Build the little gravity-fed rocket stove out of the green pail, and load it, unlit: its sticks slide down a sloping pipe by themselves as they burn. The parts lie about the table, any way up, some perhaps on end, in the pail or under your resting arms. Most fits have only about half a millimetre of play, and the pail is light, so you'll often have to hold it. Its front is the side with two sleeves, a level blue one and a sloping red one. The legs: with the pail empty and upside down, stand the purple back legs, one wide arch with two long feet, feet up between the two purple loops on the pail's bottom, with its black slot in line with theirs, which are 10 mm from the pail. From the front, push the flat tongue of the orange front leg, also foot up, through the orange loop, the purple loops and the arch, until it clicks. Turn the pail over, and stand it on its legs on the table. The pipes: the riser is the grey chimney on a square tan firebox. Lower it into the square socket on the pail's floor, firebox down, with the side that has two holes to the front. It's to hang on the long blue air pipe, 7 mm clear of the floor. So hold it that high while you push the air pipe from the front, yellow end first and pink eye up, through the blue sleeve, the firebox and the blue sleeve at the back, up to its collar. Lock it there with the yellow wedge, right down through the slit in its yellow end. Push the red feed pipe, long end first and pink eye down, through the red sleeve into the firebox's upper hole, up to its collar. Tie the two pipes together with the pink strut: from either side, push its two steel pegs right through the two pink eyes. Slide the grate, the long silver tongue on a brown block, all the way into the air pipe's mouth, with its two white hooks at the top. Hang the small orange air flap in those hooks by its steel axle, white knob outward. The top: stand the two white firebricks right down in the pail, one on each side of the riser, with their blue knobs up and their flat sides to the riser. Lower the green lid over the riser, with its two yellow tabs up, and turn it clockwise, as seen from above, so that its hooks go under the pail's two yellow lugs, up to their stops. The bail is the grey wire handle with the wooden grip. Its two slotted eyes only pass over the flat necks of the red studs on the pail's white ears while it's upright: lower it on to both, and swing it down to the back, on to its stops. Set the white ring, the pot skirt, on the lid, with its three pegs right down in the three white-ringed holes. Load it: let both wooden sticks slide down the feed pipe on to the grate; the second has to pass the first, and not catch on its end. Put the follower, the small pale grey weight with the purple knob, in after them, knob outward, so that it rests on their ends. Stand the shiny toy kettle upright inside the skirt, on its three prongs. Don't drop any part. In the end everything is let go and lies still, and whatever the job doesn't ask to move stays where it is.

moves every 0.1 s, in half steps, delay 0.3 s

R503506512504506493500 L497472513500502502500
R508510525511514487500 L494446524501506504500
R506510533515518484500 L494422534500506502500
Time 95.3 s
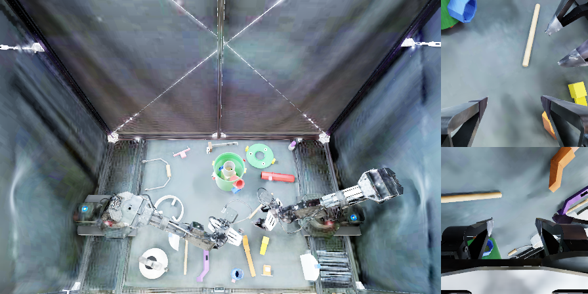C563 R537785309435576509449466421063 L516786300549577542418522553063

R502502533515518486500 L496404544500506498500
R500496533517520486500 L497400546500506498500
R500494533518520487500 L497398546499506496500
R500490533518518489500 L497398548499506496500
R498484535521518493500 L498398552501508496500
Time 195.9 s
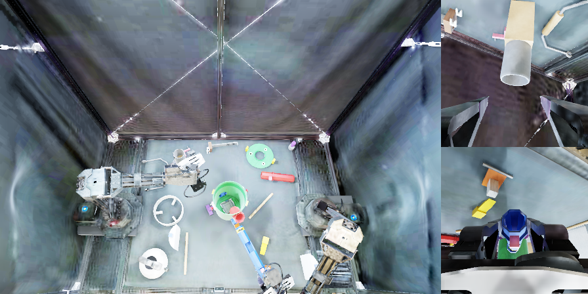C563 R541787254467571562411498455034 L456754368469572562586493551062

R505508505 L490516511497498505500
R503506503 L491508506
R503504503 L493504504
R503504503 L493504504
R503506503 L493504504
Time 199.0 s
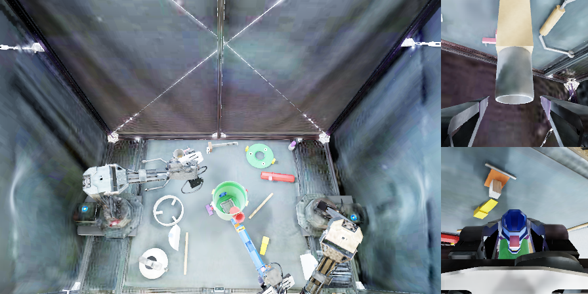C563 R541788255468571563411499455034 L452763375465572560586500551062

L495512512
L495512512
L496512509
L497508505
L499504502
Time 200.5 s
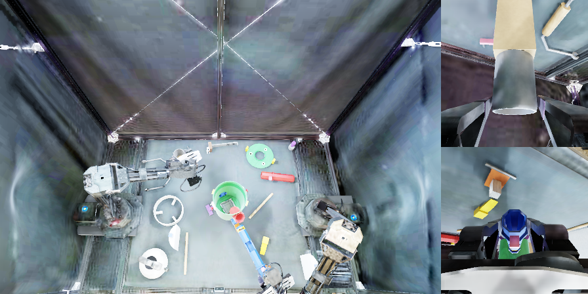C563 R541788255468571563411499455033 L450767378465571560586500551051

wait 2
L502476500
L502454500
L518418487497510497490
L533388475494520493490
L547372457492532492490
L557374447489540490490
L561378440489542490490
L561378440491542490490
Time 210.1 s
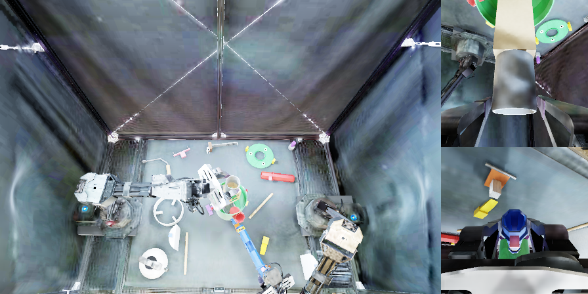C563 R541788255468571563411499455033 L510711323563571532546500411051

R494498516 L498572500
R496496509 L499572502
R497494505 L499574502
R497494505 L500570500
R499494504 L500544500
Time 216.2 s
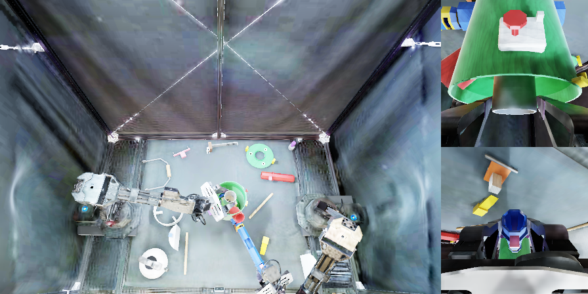C563 R540787258468570564411500455033 L510753323563571532545500411051

R495502497
R495502497
R498504499
R498504499
R498504499
R498504499
R498504499
R498504499
R498504499
R500504498
R500504498
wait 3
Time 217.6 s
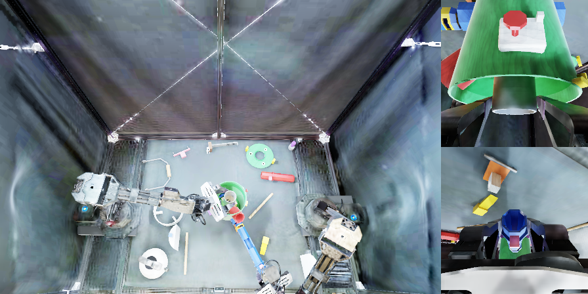C563 R540787257469570564410501456033 L510753323563571532545500411051

hold
R498502500
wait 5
R496500507500498500490
R492500516
R487500530
R485498539
R481494542
R480492544 L503498497
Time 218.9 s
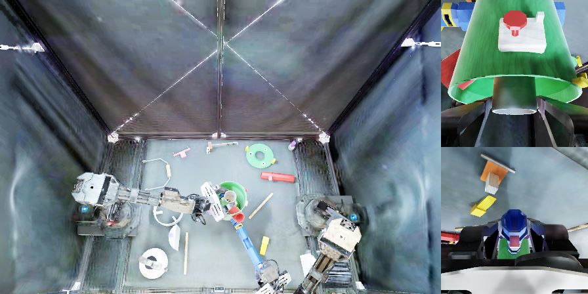C563 R539789259469570564411501455033 L510753323563571532545501411051

R478492545 L502498493
R478492545 L503498487
R480492538 L504498484
R480492538 L504496483495502497490
R480492538 L503498481495502497490
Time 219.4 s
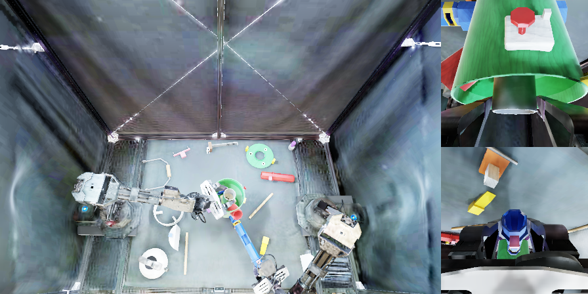C563 R537789262468571562412501453034 L509754325562571534546503411051

R479490542 L505498478493502498490
R478492545 L504498476493502498490
R478492545504504501490 L504496476495502497490
R478492543505506503490 L506498474495502497490
R479492540505506503490 L505496472495504497490
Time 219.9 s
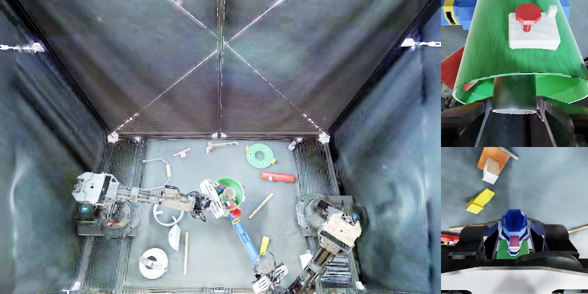C563 R537789264468572561412501453034 L509754327561571535546503411051

R479490540505506503490 L505496472495504497490
R479490540505506503490 L505496472495504497490
R477490539505506503490 L505496472495504497490
R479490538505506503490 L505496470495504497490
R479490538505506503490 L505496470495504497490
R479490538505506503490 L507498469495504497490
R479490538505506503490 L507498469495504497490
R479490538505506503490 L505496470495504497490
R479490538505506503490 L505496470495504497490
R479490538505506503490 L507498469495504497490
R479490538505506503490 L507498469495504497490
R479490538505506503490 L505496470495504497490
R500500500500500500490 L505496470495504497490
L507498469495504497490
R497500505 L507498469495504497490
R497500505 L505496470495504497490
R499500502 L505496470495504497490
R500500500 L507498469495504497490
L507498469495504497490
L505496470495504497490
L505496472495504497490
L505498472495504497490
L505496472495504497490
L507496471495504497490
L505496472495504497490
L505496472495504497490
L505496472495504497490
L505496472495504497490
L506496474495504497490
L506496474495504497490
L506496476497504497490
L506496476497504497490
L504496476
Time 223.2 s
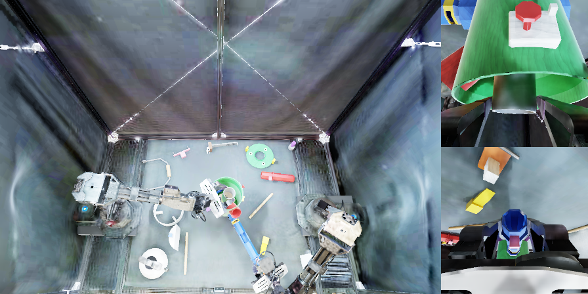C563 R537789264467572561412501452033 L509754327561571534547502412051

L504496476
L504498476
L504498476
L506496476
L505498478
L503498479
L503498479
L503498479
L503498479
L503498479
L503498479
L503498479
L503498479
L503498479
R504498491 L503498479
R508496482500502500490 L503498479
R511494477502502501490 L503498481
R510498483 L502498485
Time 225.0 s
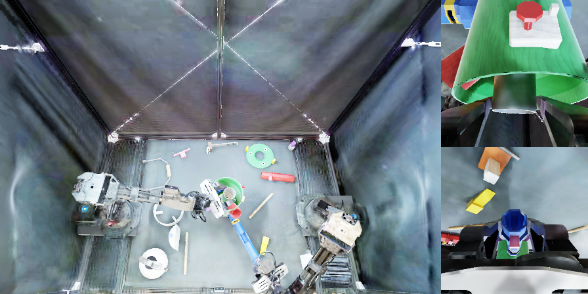C563 R537789264467572561412501452033 L509754326561571534547502412051

R511498487 L502498493
R510498481500502500490
R513500476 L498500519
R516500473498502500490 L499500521
R520500470 L497500523
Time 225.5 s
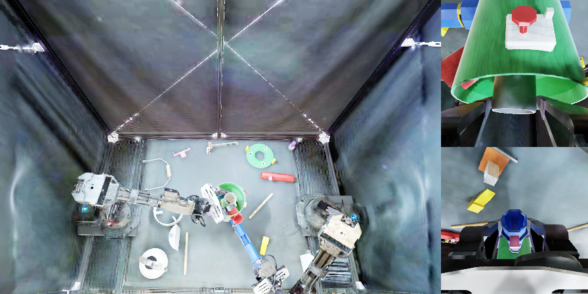C563 R537788262468570563412502453033 L510754320564571530544499410051

R520500472 L496498526
R519502477 L497500528503496503490
R516502480 L497500530505496503490
R514504482 L497498530505496503490
R514502482 L497498532505496503490
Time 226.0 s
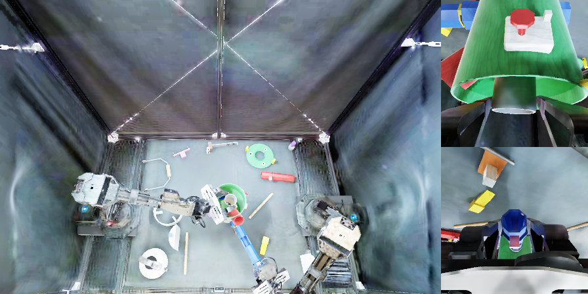C563 R538787260469570564411502455033 L510754319564571529544498410051

R514502482 L497498532505496503490
R514502482 L497498532505496503490
R515502484 L497498532505496503490
R510502489 L497498532505496503490
R507502494 L497498532507496502490
R503502495 L497498532507496502490
R503502495 L497498532507496502490
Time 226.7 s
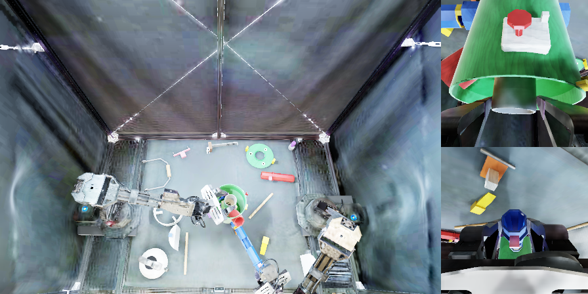C563 R539787258468570564411501455033 L510754319564571529544497410051

R503502495 L496498534505496503490
R503502495 L496498534507496502490
R503502495 L496498534507494502490
R503502495 L496498534505496503490
R503502497 L496500534505496503490
L496498536507496502490
L496498536507494502490
L496498536507494502490
L496500536507494502490
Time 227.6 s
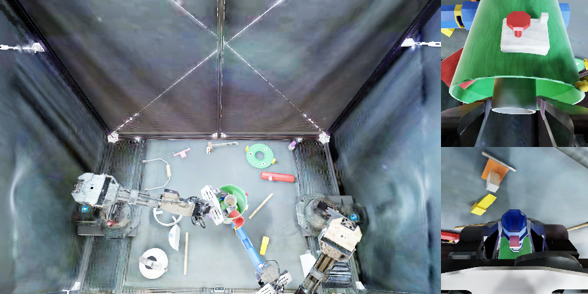C563 R539787258468570564411501454033 L510754319564571528543497410051

L496500536507496504490
L496498536507496502490
L497498538507496502490
L496500536507496504490
L496500536507496504490
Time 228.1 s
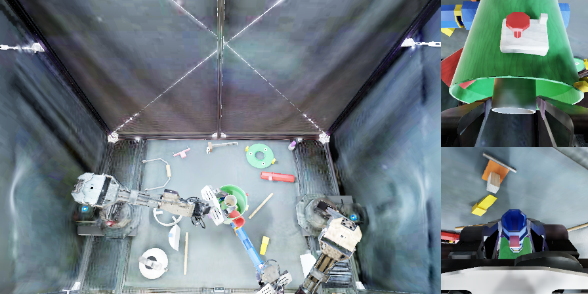C563 R540788258468571563411501454033 L510754318564571529544497410051

L496498536507496502490
L497498538507494502490
L496500536507496502490
L495498538507496502490
L495500538507496504490
L496500536507496504490
L496500536507494502490
L495498538507494502490
L495498538507496502490
L495500536505494505490
L495500538507496504490
L497500538507494502490
L497498538507494502490
L497498528505496503490
L498500509502498501490
L500500502500500500490
hold
L498502509
L498502517
L498502519
L498502519
L498500519
L498500519
L498500519
L498500517
L498500517
L498500517
L498500515
L498502515
L498502515
L498502515
L497502513
L499502511
L498502509
L499502506
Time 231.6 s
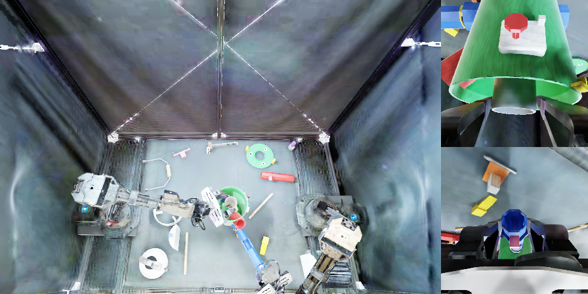C563 R540788257468571563411501454033 L510754317565571527543495410051

L499502506
L499502506
L499502506
L499502506
L499502506
L499502506
L499502506
L499502506
L499500506
R487502507502506500490 L496498507507494504490
R475504514502508501490 L494500510512490507490
R475504514500508502490 L497498505512492505490
R476502518 L503494495506498501490
R480500519 L504494493
R481498523 L505494495
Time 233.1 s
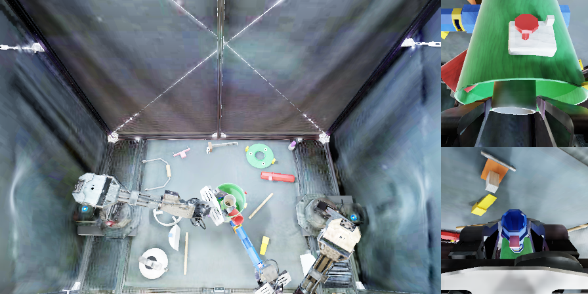C563 R538788259470570565410502457033 L509754319561572534547501412051

R484498520 L504494493
R486496520 L504494493
R486494518 L506494492
R486494520 L506494492
R483494523 L506494492
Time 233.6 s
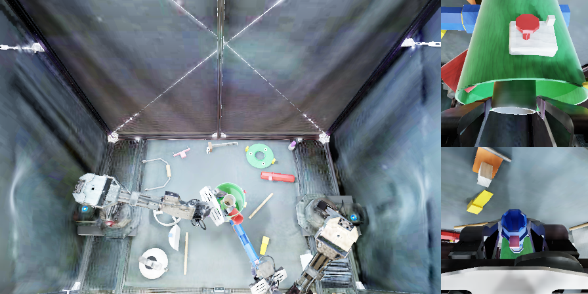C563 R536789263470569566409501458033 L509754319561572534547502412051

R482494521 L506496492
R484494518 L506496492
R490492511 L504496493
R492494508 L504496493
R493494506 L504496493
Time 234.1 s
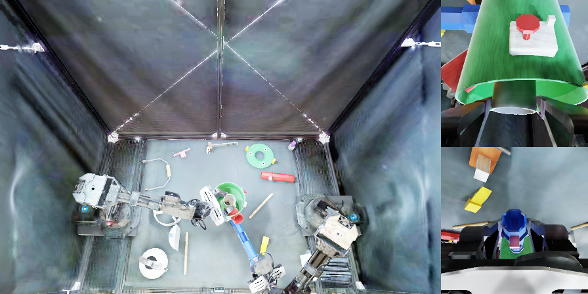C563 R535789265470570565409501458033 L509754320561571535548502412051

R493494506 L504496493
R493494506 L504498493
R495494503 L505498495
R495494503 L505498495
R495494503 L502498493
R495494503 L502498493
R495494503 L502498493
R496496501 L503498495
R496496501 L503498495
R496496501 L503498495
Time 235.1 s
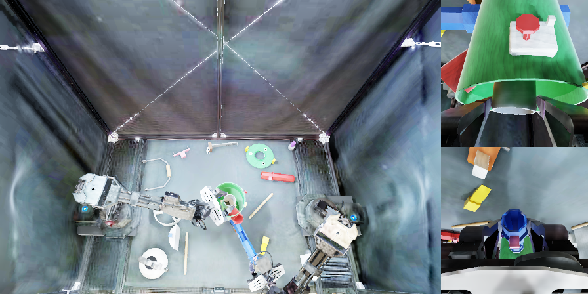C563 R534789265471570565409501458033 L509754319561571535547503412051

R496496501 L503498495
R496496501 L503498495
R496496501 L501498496
R496496501 L501498496
R498496500 L501498496
L501498496
L501498496
L501498496
L501498496
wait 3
L497498503
L494496508
L491496513
L488496519
L487494524
L487496524
L487494522
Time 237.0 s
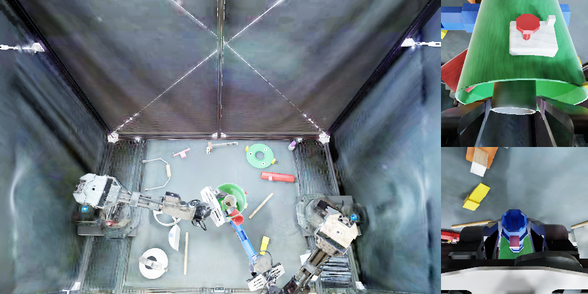C563 R534788266471570565409501458033 L510754318562571534546503411051

L487496522
L487494522
L487494522
L487494522
L487496522
L487496522
L490494519
L493498514
L496500509
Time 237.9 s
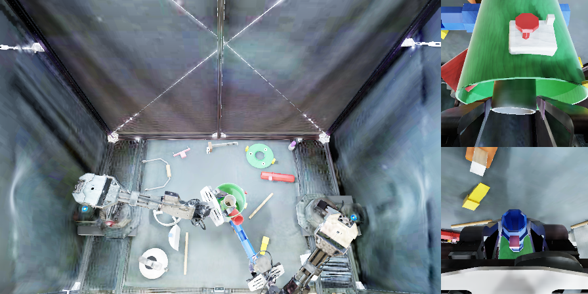C563 R533788266470570565409501458033 L509753319562571533546502411051

L498500507
L498500507
L498500507
L498500507
L498500507
L498502507
L499500504
L499500504
L499500504
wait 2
R495500520
R490502535500496500490
R490502533
R485502532
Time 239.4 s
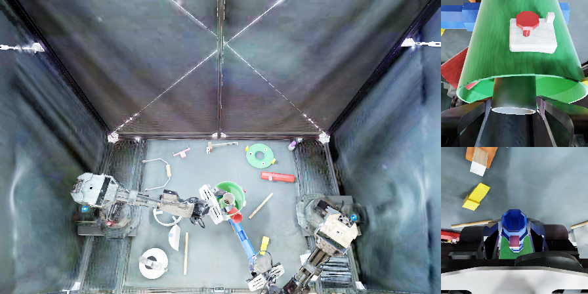C563 R534788266470570565409501458033 L508753321562571534546502411051

R485502531
R485502531
R486502526
R492502516
R493504514
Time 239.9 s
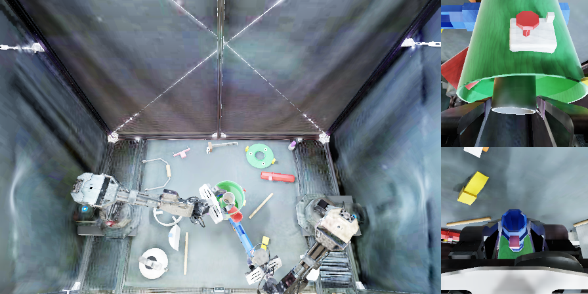C563 R531788273469570564410500457033 L508753321562571534547502412051

R491502515
R490502519
R487502522
R487502522
R488502519
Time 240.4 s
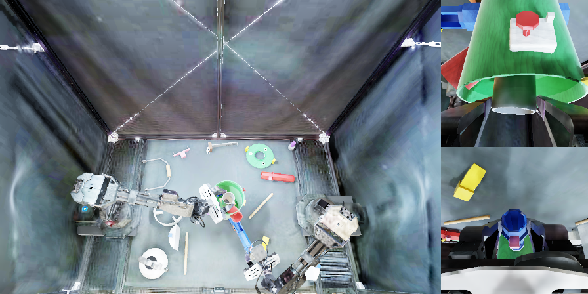C563 R530788275469571564410500457033 L508753321561571534547502412051

R490502517 L501500496
R490504517 L501502496
R490502517 L501500496
R489502515 L501500496
R489504515 L501500496
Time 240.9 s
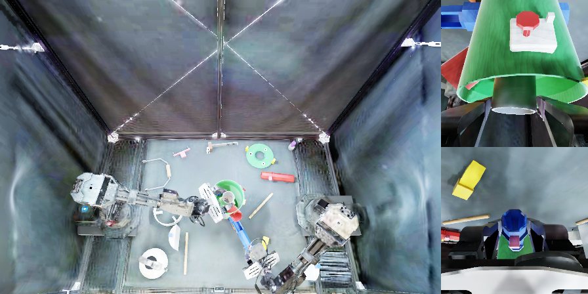C563 R530788276469571563410500456033 L508753322561571535547503412051

R489504515 L501500496
R489504515 L501500496
R489504515 L501500496
R489504515 L501500496
R491502515 L501500496
R493502512 L501502496
R499502502 L501502496
L501502494
R503504497 L501502496
R505504495 L501502496
R504502493 L501504496
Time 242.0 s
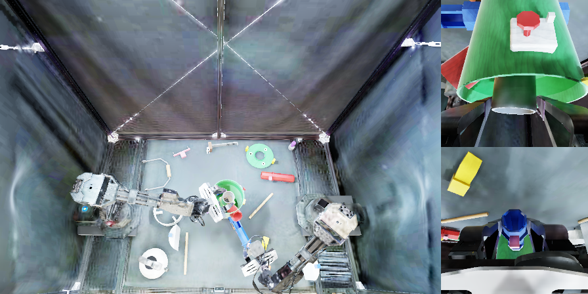C563 R528788279470571564410500457033 L508752322561571535547503412051

R506502492 L499504496
R506502492
R506502492
R506504492
R506504492
R506504492
R506504492
R506504492
R506504492
R506504492
R506504492
R506504492
R507502494
R505502495
R503502497
R503502497 L501500504
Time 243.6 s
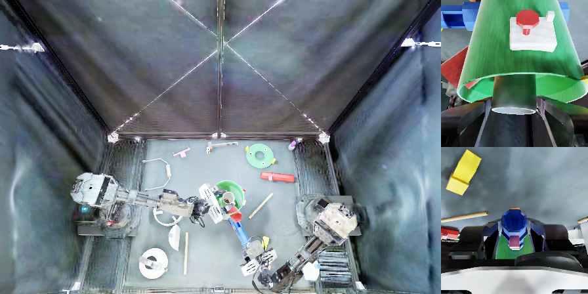C563 R528788279469570564410500457033 L508753321562571534547502412051

R503502497 L501500504
R503502497 L499502504
R503502497 L499502504
R503502497 L501500504
R503502497 L501502504
R503502497500500500514 L501500504500498500514
R503502497500502500505 L501500504
R501500498 L499502504
L501502504500500500492
L501500504500500500490
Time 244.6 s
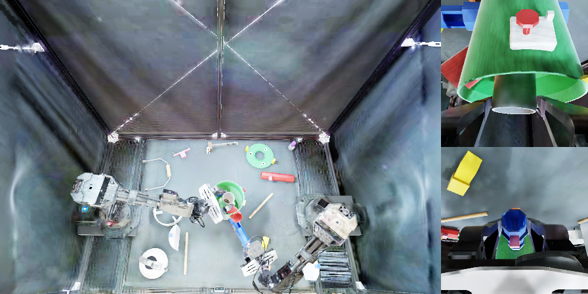C563 R528788278470570565410501457040 L508753321561571534547502412061

R497500497 L501500506500498500494
R497500497 L501500506
R497500497 L499502504
R497498497 L501502504
R497498497 L501500504
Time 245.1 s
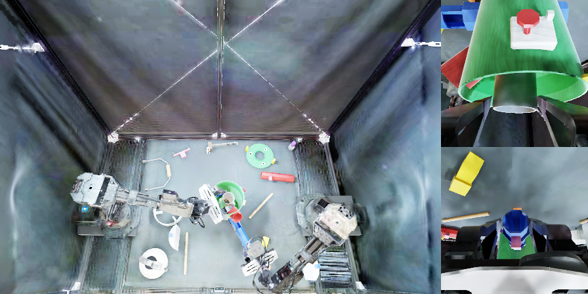C563 R529788279470570565410501457038 L508753321561571534547503412053

R497498497 L501502504
L501502504
L501502504
L501502504
L501502504
L501502504
L501502504
L501502504
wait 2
R498502507500498500500 L498502507498500500500
R495500512 L495504512496500499500
R494500518500496500500 L491504515495502497500
R493498522 L491504513
R492494525 L492496508
R492490525498498500500 L493492504
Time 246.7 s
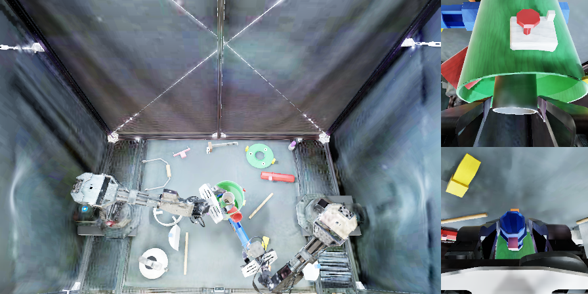C563 R528789278468570564410500456038 L508754322561572533547501412053

R495492520 L493492504
R498492515 L495490503
R499492513 L495490503
R500492510 L493492504
R500494510 L493492504
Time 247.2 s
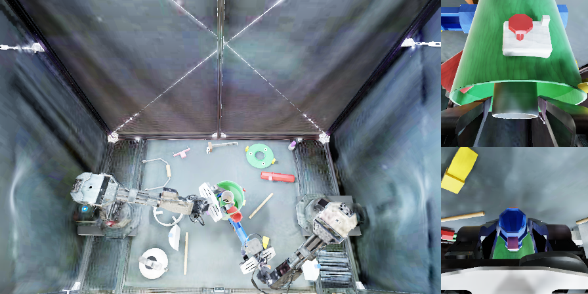C563 R526789280467571563411500454038 L508755323562572533546500411053

R500494510 L495490503
R500492510 L495492503
R500492510 L495490503
R500494510 L495490503
R500494510 L495490503
R500492510 L494494501
R500492510 L497498503
R500494510
R500494510
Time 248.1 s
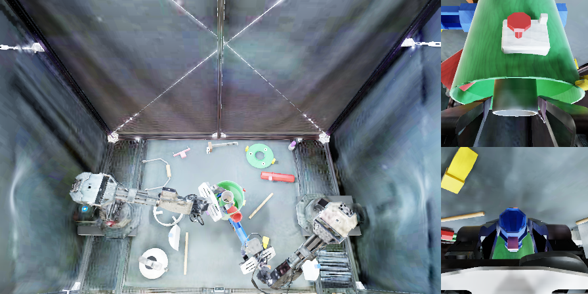C563 R526789280467571562411500454038 L507754323562571532546500411053

R500492510
R500492510
R500494510
R500494510
R500492510
R500492510
R500494510
R500494510
R500494510
R500492510
R500492510
R499494511
R499496511
R499496511
R499496511
